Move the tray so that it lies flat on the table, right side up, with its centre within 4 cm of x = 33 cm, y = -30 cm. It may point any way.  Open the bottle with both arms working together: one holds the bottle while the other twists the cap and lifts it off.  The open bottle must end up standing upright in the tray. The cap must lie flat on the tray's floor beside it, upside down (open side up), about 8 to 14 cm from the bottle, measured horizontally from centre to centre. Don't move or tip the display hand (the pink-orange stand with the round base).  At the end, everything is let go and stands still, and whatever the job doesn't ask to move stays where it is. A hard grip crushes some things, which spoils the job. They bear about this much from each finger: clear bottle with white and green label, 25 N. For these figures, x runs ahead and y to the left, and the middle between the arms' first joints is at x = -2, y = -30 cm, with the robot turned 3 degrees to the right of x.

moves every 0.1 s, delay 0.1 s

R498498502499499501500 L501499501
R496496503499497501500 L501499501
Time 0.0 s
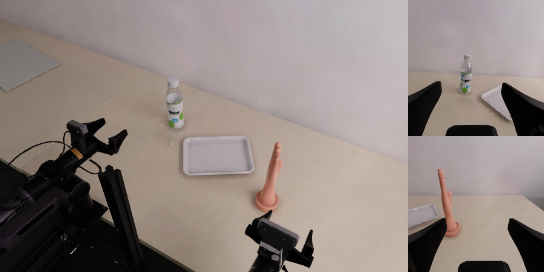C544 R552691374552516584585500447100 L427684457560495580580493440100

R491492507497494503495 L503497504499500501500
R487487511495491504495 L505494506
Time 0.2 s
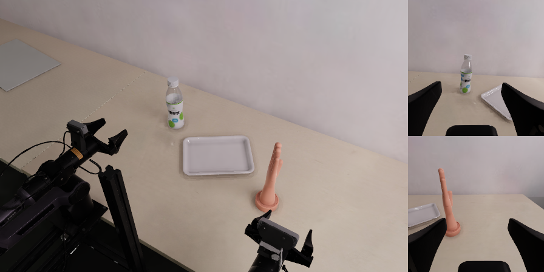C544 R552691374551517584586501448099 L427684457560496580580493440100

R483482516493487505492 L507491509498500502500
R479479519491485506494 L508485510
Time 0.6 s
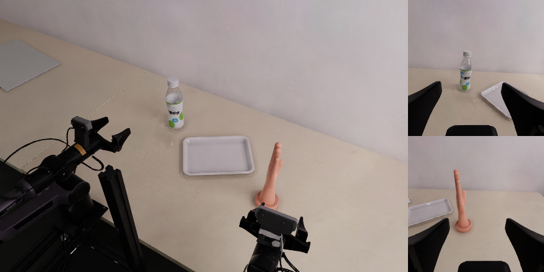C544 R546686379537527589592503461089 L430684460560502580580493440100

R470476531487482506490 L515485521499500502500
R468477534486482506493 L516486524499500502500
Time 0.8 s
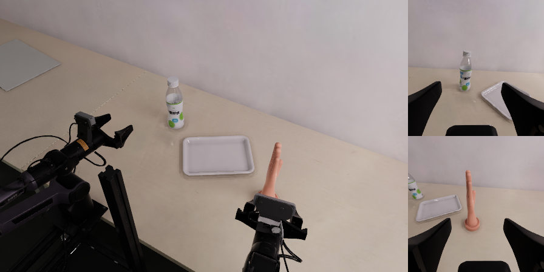C544 R542682384526534590595504471083 L432683463560505579580494440100

R466480537485483505490 L519489528498500502495
R466482539484485504493 L520491531498500503495
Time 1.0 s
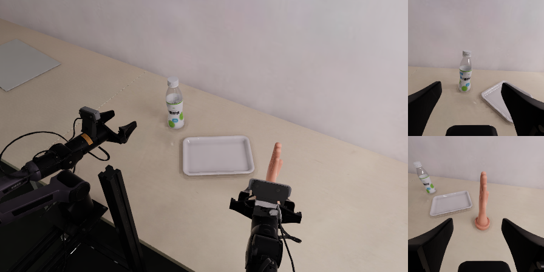C544 R536678389514542590598506481077 L434682466560508579580494440099

R467486541484487503491 L523495535498499503495
R467489541485488502494 L524499537498499503500
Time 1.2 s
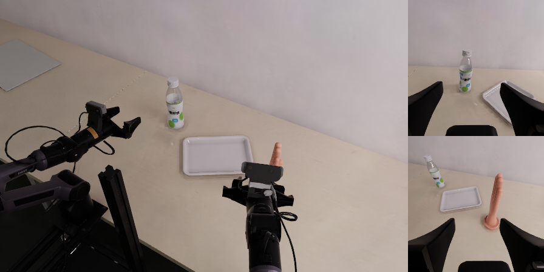C544 R530675396505551586599507490071 L438683471560512579580495440095

R469493543486490501493 L524505539498499503500
R471496544486492500495 L525509540498499502500
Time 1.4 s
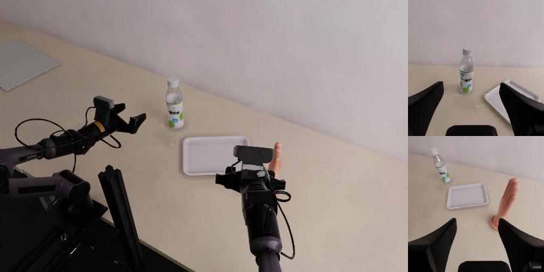C544 R524673403499558582600508496066 L441684477559516579580496441093

R470501550486494500494 L525514541498499502500
R469506556485495500500 L525518541498498502500
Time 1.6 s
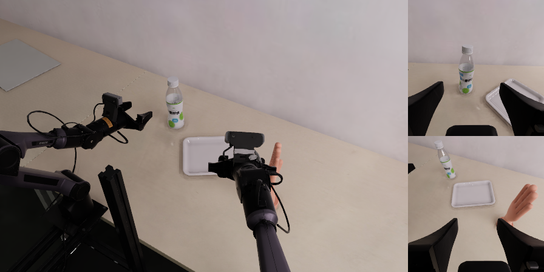C544 R519673410495564576600508500062 L446687483559520578580496441093

R466516563484496499493 L523524540498498503500
R464526567483497498495 L521529540498498503500
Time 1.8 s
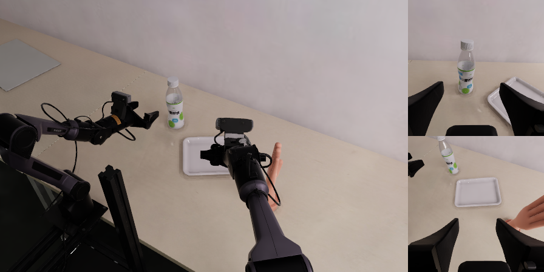C544 R514675420493572569600508502059 L450693489558525578581496441093

R462537568483497497494 L518530537499498502495
R461546567483498497500 L517532535499498502495
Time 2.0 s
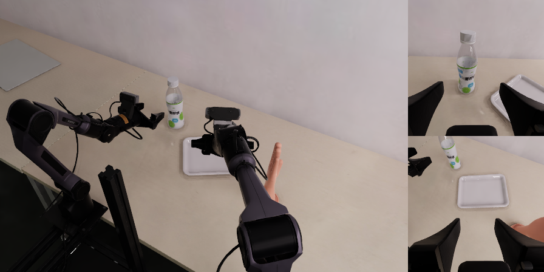C544 R507680432492578562600508503055 L453699495557529577581497441092

R461558561483498496494 L514533531499498502500
R462565556484499496495 L512533528499497503500
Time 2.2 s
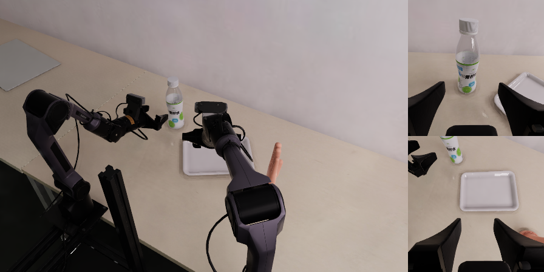C544 R500689443492584553600507504051 L456706500556532576581497442089

R465569546486499495494 L509531524500497502500
R469569539487499495500 L507530522500497502500
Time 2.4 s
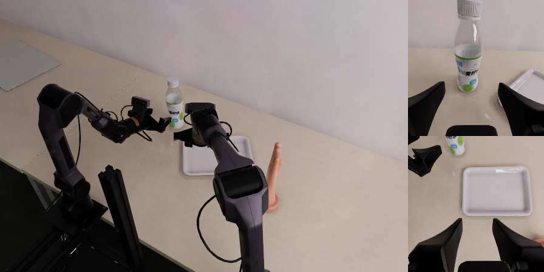C544 R493701452494589545600505504047 L458712503555535576582498442089

R475562528489499495500 L505524518
R481555521491500496500 L504520516501498501500
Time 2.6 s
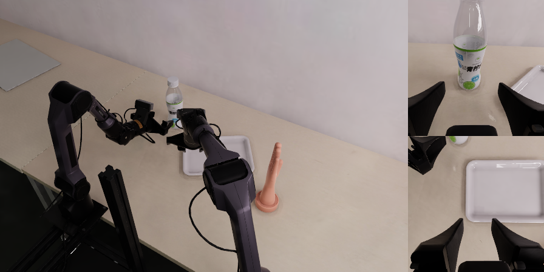C544 R488713458496592538600503505045 L459718506553537576582499443089

R487538513494500497500 L503511512
R492525509496500497500 L502506510
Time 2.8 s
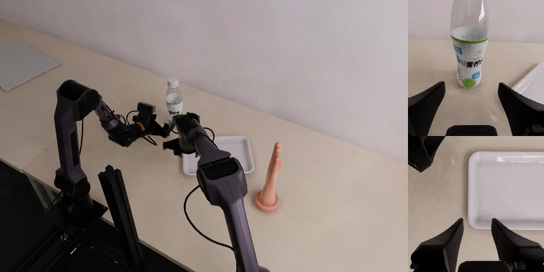C544 R484723461497594533600501505045 L460722507553538576582499443089

R497510505 L501500508
R500501503 L500497507
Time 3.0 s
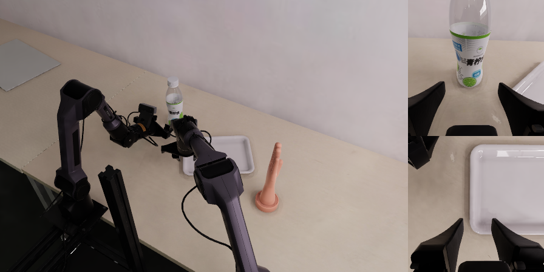C544 R483727462498595530600500505045 L460724508552539576582499443089

R501497501 L500496507
R501497501 L500495506
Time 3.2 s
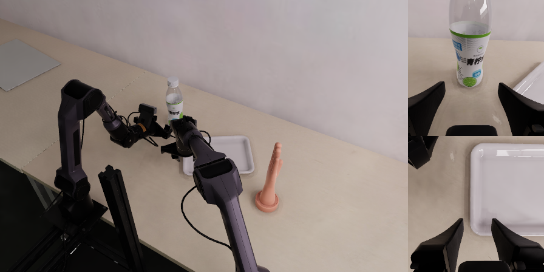C544 R483728462499595530600500505045 L460724508552539576582499443089

R501497501 L500496506
R501497501 L499496506
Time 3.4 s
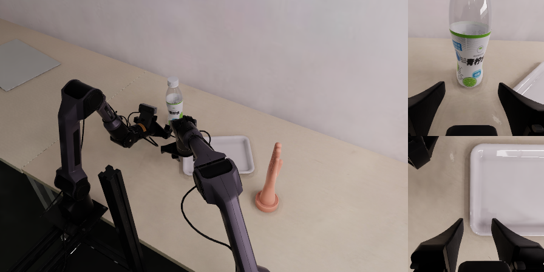C544 R483728462499595530600500505045 L460724508552538576582499443089

L499496505
L499497503
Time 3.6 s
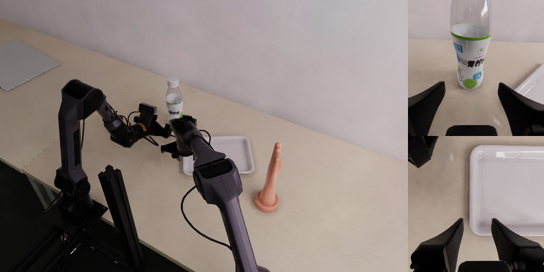C544 R483727462499595530600499505045 L460723509552537577583500444089

hold
hold
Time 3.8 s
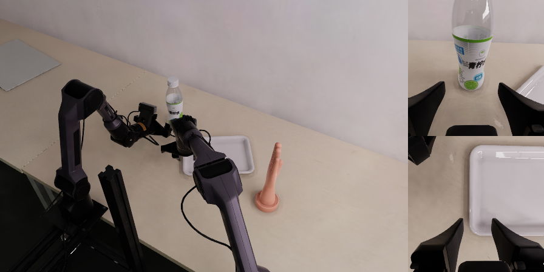C544 R483727462500595530600499505045 L460723509552537577583500444089

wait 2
R497510503 L506498510
R495520505 L512497519
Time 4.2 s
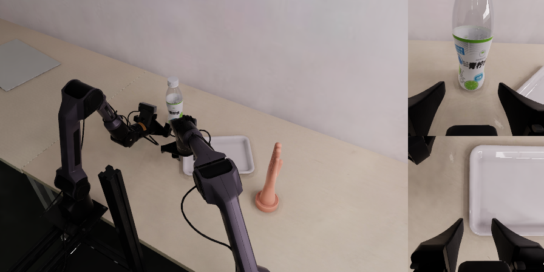C544 R483727462500595530600499505045 L460723510552536577583500444089

R495528506 L518498528
R495532507 L520502531
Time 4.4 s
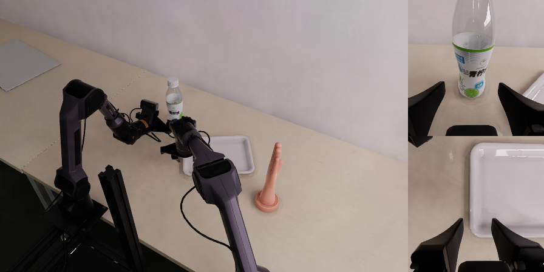C544 R483730462500596529600499505045 L462721514552534578583500445089

R497526507502500501495 L520507529497501502495
R498521507502500501495 L518510526497501502495
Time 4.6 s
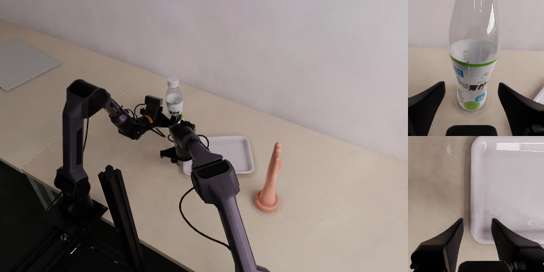C544 R482735463500596529600498505044 L466721519552534578583500445088

R499515505502500501492 L514510518497501502492
R500511503501500500492 L510510511498501502492
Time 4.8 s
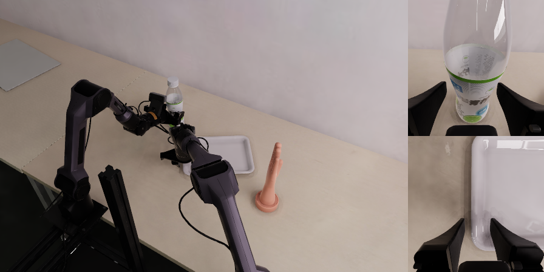C544 R482738464500595530600499505039 L469722524552535578584499445083

R500507502501500500492 L505507504498501501492
R500505501500500500492 L503506500498501501492
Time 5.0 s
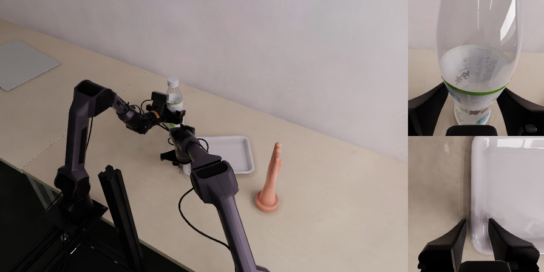C544 R482739464500595530600499504033 L470723526552535578584499445077

R500504501500500501492 L502505498498501501492
R499503501501500501492 L501504498498501501492
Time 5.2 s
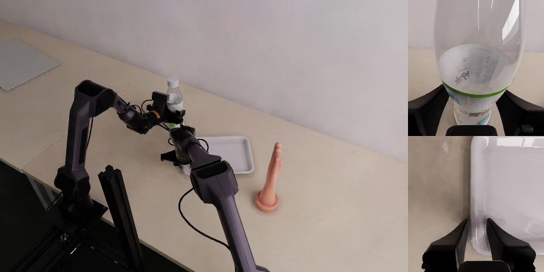C544 R482740464500595530600498504028 L470723527552535578584499445071

R499502501501500501492 L501504498498501501492
R499502501501500501492 L501503498498501501492
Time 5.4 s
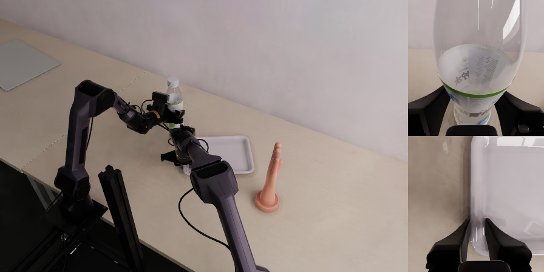C544 R482740464500595530600499504022 L470723527552535578584499445065

R502502491500496500492 L501503498499501501492
R504502482499493500492 L501501499499501501492
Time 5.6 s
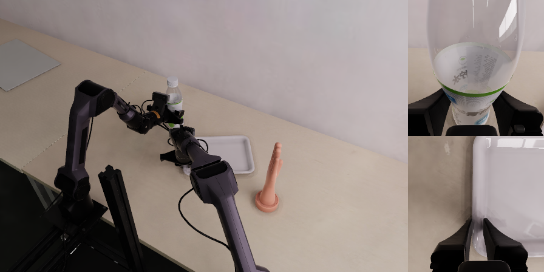C544 R481740464499595531600499505017 L470724526552536578583500445060

R507502465499486500492 L501495499500500500492
R508501452499480500495 L500489499499500500495
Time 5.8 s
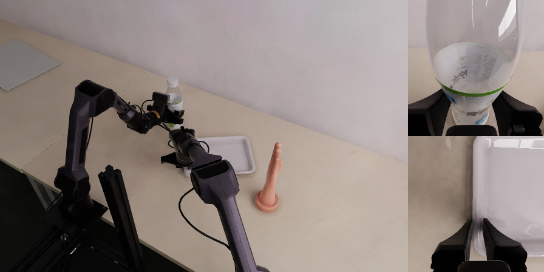C544 R482740461499595532599498510016 L470724526552536577583500445059

R509501444499477501495 L500478499500500500495
R509500443499476502506 L500467499500500500506
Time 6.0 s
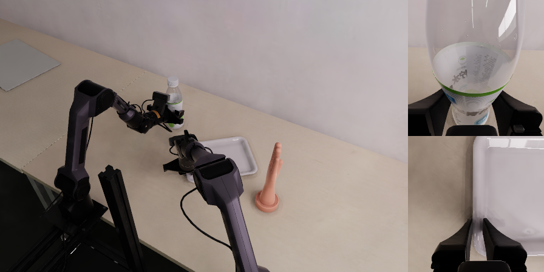C544 R484740453495595531597498522016 L470724526551538577583500444059

R511500445499477502500 L500461501
R513500447500477502500 L500461501
